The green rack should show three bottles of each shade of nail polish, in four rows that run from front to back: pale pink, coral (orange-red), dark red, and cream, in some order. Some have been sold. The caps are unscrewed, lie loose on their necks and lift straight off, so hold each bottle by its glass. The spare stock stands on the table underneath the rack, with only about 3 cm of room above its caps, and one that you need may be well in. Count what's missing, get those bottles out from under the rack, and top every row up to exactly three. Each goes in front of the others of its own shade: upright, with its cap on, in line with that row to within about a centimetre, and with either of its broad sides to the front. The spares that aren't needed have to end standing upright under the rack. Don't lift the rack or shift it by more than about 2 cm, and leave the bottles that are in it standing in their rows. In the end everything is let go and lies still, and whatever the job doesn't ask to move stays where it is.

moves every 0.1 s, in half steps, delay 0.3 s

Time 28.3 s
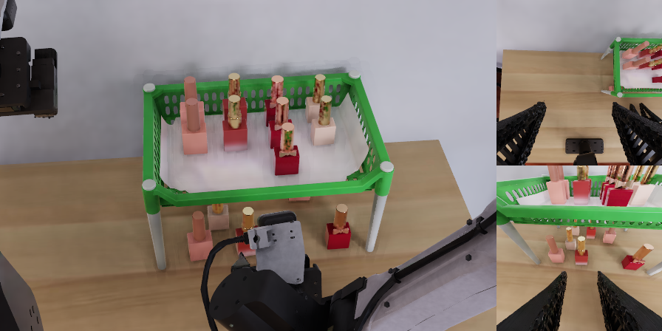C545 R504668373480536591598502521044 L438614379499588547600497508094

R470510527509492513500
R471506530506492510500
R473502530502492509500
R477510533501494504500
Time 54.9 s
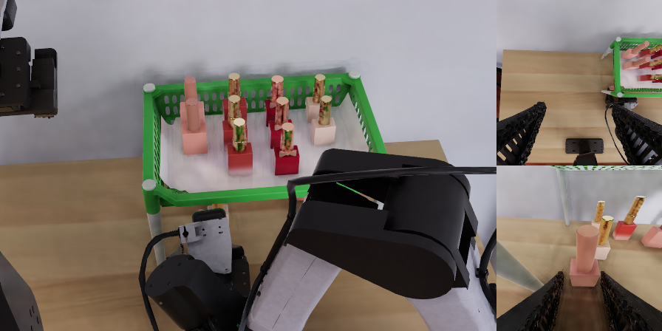C545 R484682389482535592598500519052 L438614379499588547600497508094

hold
R502500501500500500473
R502500501500500500473
R502500501500500500486
R502500501500500500495
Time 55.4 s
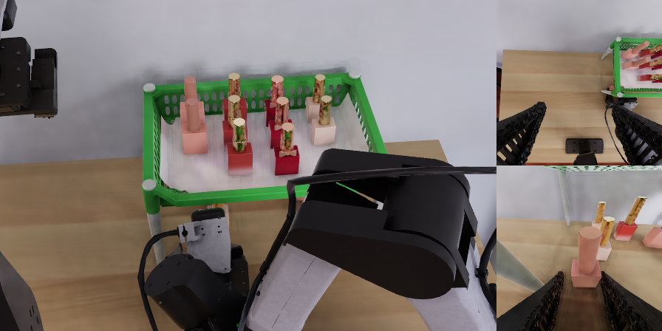C545 R484682389482534592598501519046 L438614379499588547600497508094

R500500500500500500495
R500500500500500500495
R515500490501504496505
R530502481500508494500
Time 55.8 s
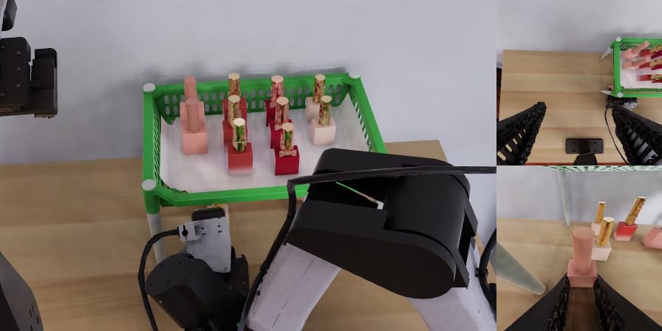C545 R484682389482534592598501519032 L438614379499588547600497508094

R534500472500510494500
R540498465502512494500
R540494442502508494500
R541488424502506494500
R536486417502500494500
R534486424501500496500
R532484440503500497500
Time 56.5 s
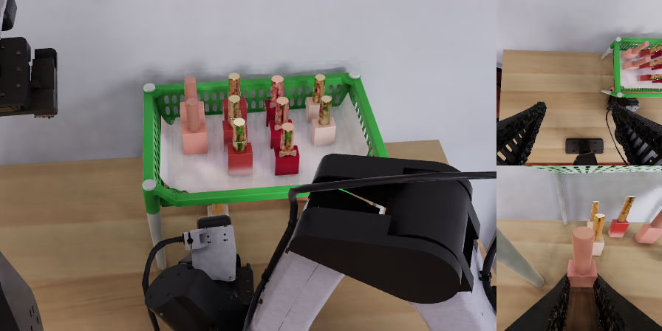C545 R486682385484533593599501516032 L438614379499588547600497508094

R527486453502500499500
R522486462502500499500
R519488468502500501500
R518488472502500501500
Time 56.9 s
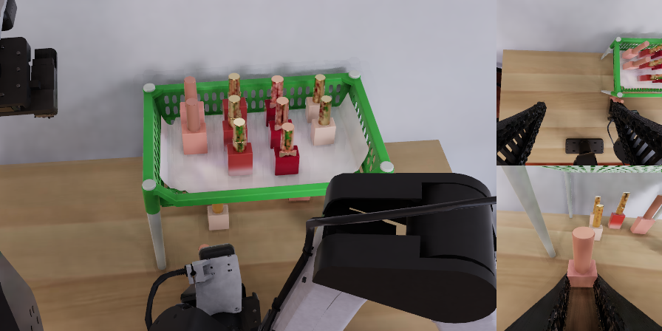C545 R487682373480535592598500522032 L438614379499588547600497508094

R520488478
R516492486502500499500
R513494491
R508498494502500501500
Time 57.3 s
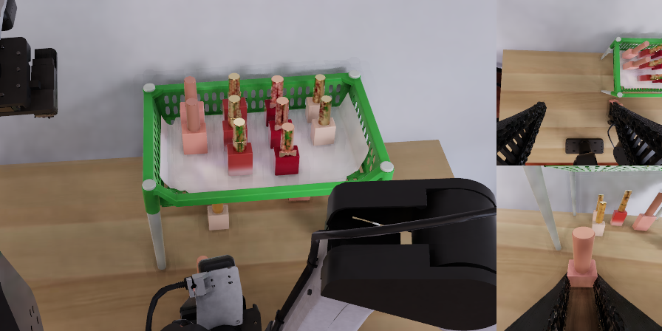C545 R486682370477535591597501524032 L438614379499588547600497508094

R506500493
R506500493
R508502492
R510502492
R510502492
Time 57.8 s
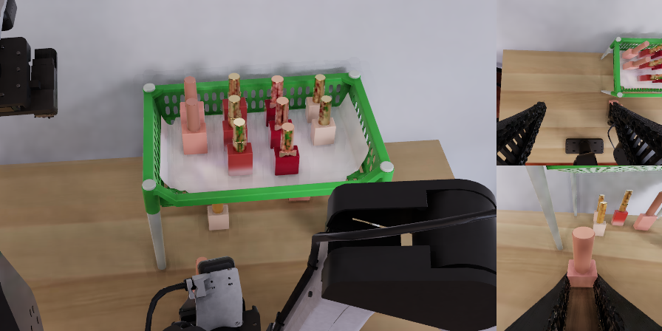C545 R486681370476534591597503524032 L438614379499588547600497508094

R510502492
R510502492
R510502492
R510502494
R507500498
R506500500
R504500499
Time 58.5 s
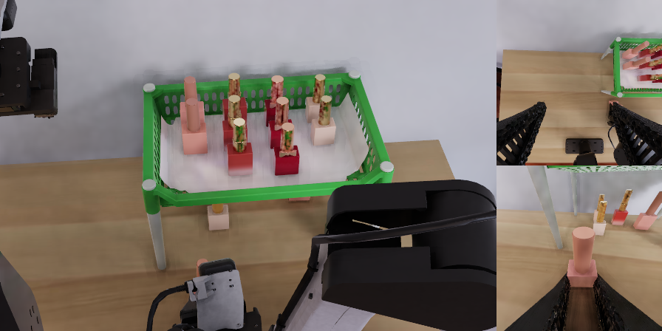C545 R486682369476534591597502525032 L438614379499588547600497508094

R504500499
hold
hold
hold
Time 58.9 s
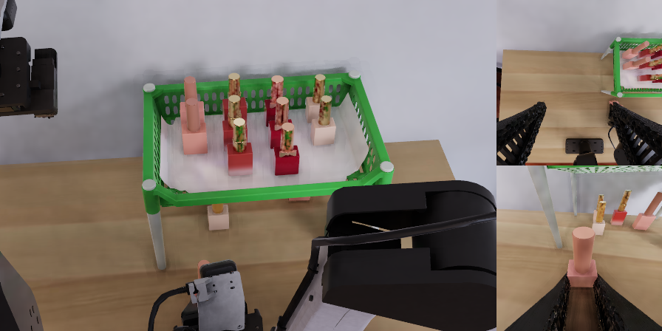C545 R487682369476534591597502525032 L438614379499588547600497508094

hold
R502500501500500500524
R502500501501500498524
R502498501501500498515
R498498501
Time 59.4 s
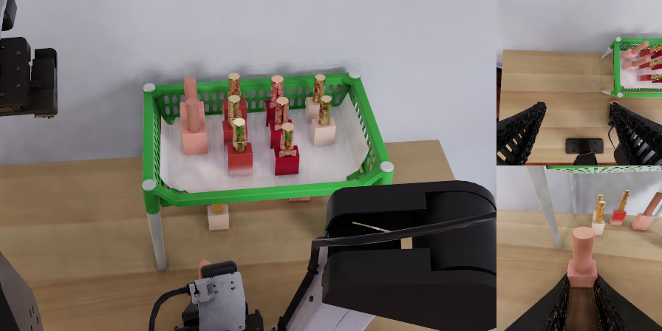C545 R487682369476534591597502525036 L438614379499588547600497508094

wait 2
R494502500485498496500
R490506499471494492500
R486502496463494492500
R486496498462494496500
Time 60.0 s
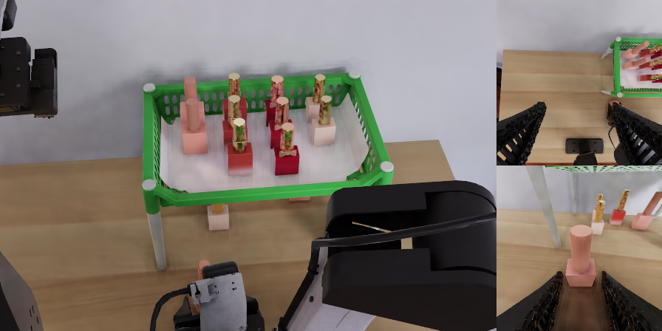C545 R487682368477535591597501524055 L438614379499588547600497508094

R494502498462496496500
R499508496460498494500
R497504495462498494500
R493498496462498496500
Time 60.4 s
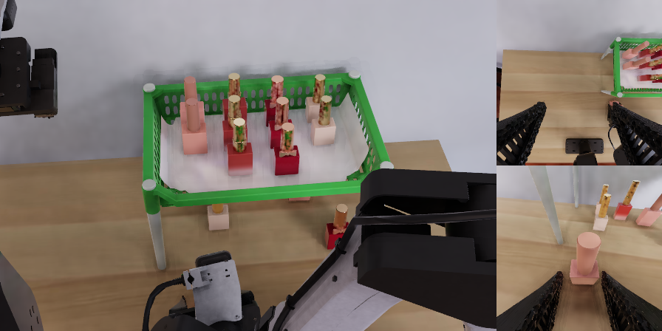C545 R487681368477547585596500526055 L438614379499588547600497508094

R495496497463498499500
R495494495463498499500
R496498493464498497500
R494500492462498496500
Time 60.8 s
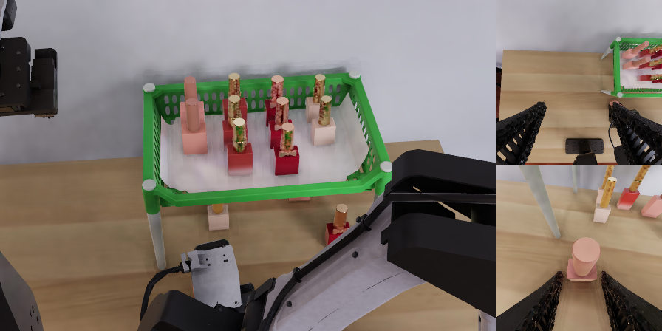C545 R487682368479560577596499526055 L438614379499588547600497508094

R493496494464500497500
R493492496463500499500
R492490500475500502500
R492490506485502502500
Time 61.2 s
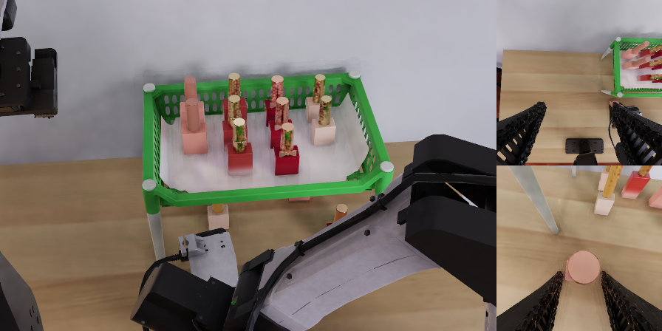C545 R488682367483573566596499526055 L438614379499588547600497508094

R492490506493502504500
R488488507495502505500
R486488507494502507500
R486488507494502507500
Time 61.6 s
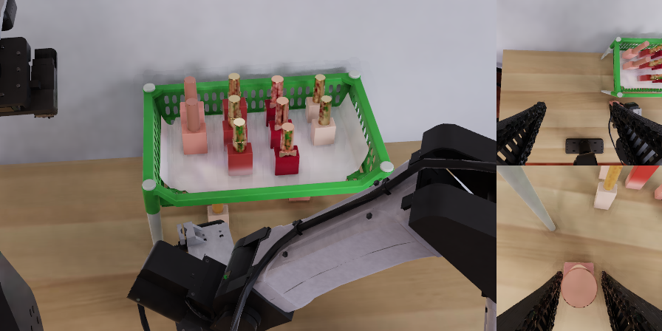C545 R488682368485578561597498526055 L438614379499588547600497508094

R486490507494502507500
R486490507494502507500
R488492505496502507500
R494498500
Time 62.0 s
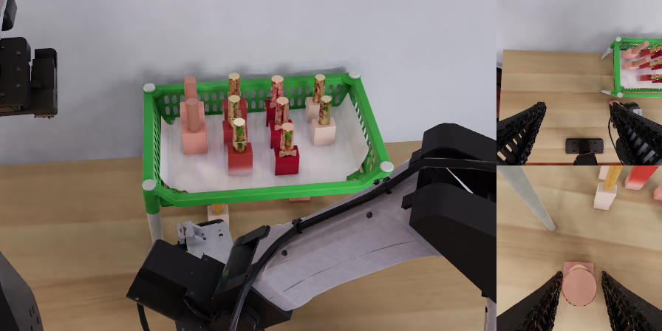C545 R488682368486578561597498525055 L438614379499588547600497508094

hold
hold
hold
hold
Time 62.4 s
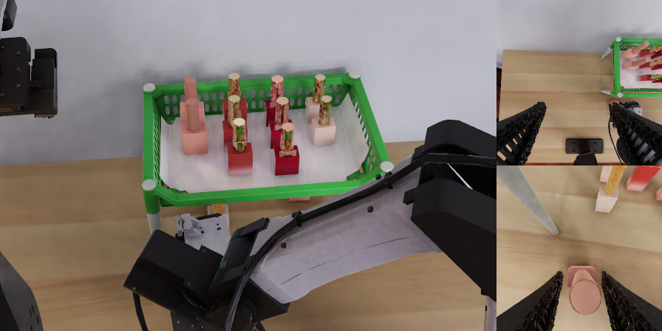C545 R487681369484579560597501525055 L438614379499588547600497508094

hold
R499498502500500500471 L494500498
R499498502500500500471 L488500499
R499498502500500500484 L480500499
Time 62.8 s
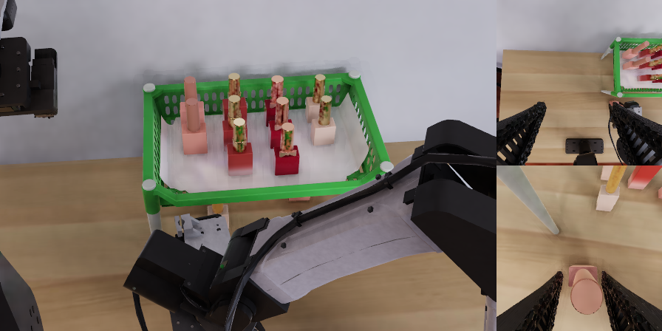C545 R487681368484579559597502525055 L438614379499588547600497508094

R500498500500498500494 L471500499
R500496500500498500494 L467500500
R500494500500498500494 L468500502
R500484500500500500504 L475496502501506498500
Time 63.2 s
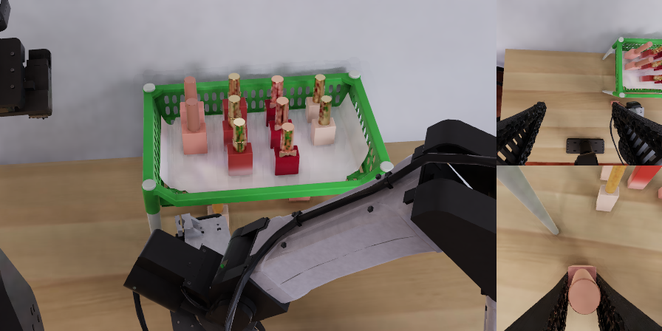C545 R487681368484579559597502524032 L436614379497588547600498510094

R500474500 L481494501502508499500
R498444499 L489494501502508499500
R498418499 L494494500501506498500
R512402501503504497500 L497496503501506498500
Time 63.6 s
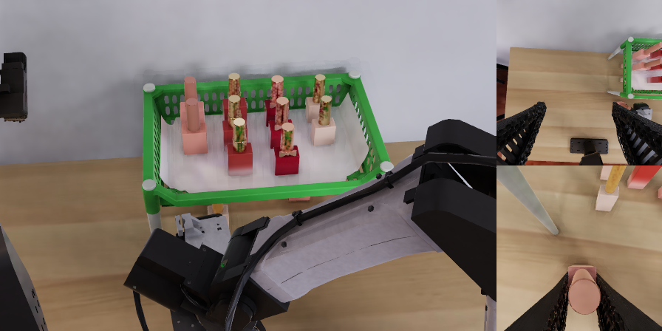C545 R487681368484579559597501524032 L430615378497588547599498511094

R531404502503508488500 L499496502
R545422502501512480500
R550426507500516475500 L502496501
R548422513503518472500 L502496501
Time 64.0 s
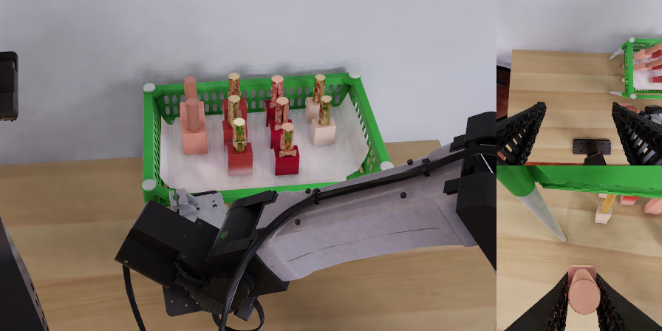C545 R485667369483579559597503524032 L428615379497588547600498509094

R540440513504516478500 L502496501
R527444515501510482500
R518448517496504482500 L505500497
R509452519496502484500
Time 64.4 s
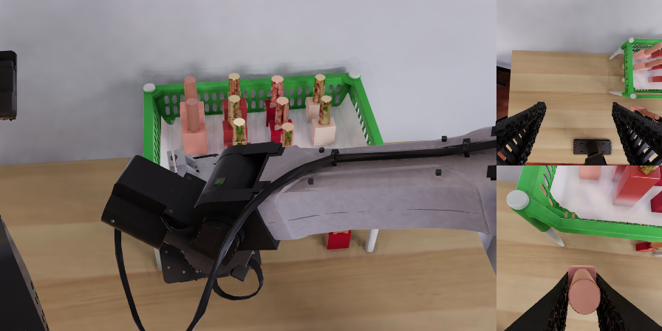C545 R487653370489580559598499518032 L428614379498588548600498509094

R495462534497500489500
R490480545497498487500
R485486558497496489500
R476492568500494494500
